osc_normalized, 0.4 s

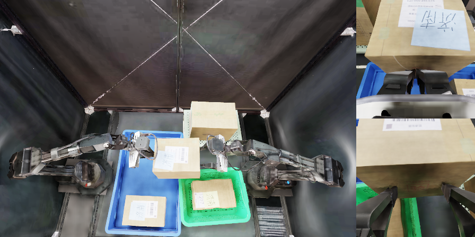R 45 -112 316, -2 77 -64, 100 -2 -5, 64. L 56 108 300, -5 -76 -65, -100 2 6, 0. Camera -166 8 1139, 44 -1 -90, 1 -100 2

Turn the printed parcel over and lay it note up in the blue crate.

[0.007, 0.001, -0.043, -0.021, -0.035, 0.001, -1.00, 0.007, 0.018, -0.010, 0.020, -0.046, -0.005, 1.00]
